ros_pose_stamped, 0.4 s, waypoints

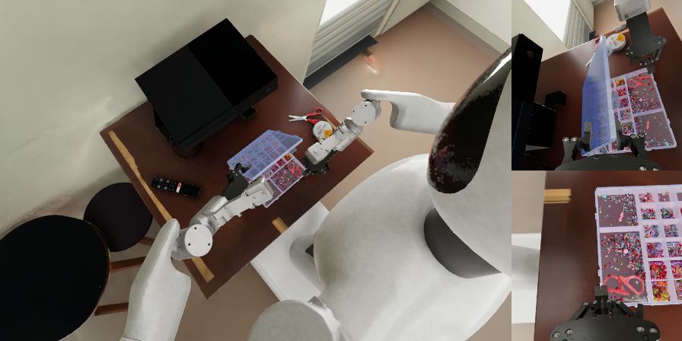R 222 -92 30, -1 65 -76, 100 3 1, 0. L 299 71 156, 26 -81 -52, -91 -2 -42, 31. Camera 142 185 800, 23 -19 -95, -63 -78 0
right_pose: {position: {x: 0.2215, y: -0.0921, z: 0.0299}, orientation: {x: -0.654, y: -0.674, z: -0.243, w: 0.243}}
right_gripper: {position: 0.0000}
left_pose: {position: {x: 0.2992, y: 0.0714, z: 0.1557}, orientation: {x: 0.550, y: -0.676, z: 0.456, w: 0.180}}
left_gripper: {position: 0.0305}

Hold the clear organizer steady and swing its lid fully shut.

left_pose: {position: {x: 0.2812, y: 0.0721, z: 0.1358}, orientation: {x: 0.540, y: -0.682, z: 0.467, w: 0.162}}
left_gripper: {position: 0.0350}
